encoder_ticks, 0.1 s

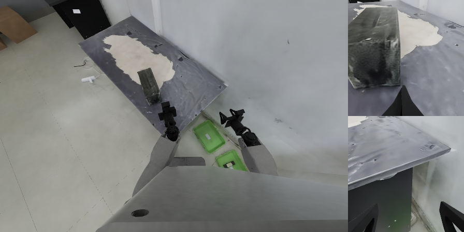R joints 32 -24 -2 113 -20 -9 9, 447 -283 758, 91 26 -33, 27 -96 -2, 71. L joints -19 7 -25 -112 8 12 -42, 483 113 804, 94 25 -25, 26 -97 2, 0. Torso joints -349. Base. Camera 160 60 1422, 37 -1 -93, -1 -100 1
2408,1776,2020,3331,1824,1943,2150,71,1829,2123,1766,769,2140,2188,1574,0,-349,0,0,2048

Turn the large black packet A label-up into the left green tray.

2405,1773,2019,3338,1821,1940,2157,72,1849,2128,1750,788,2151,2182,1557,0,-349,0,0,2048
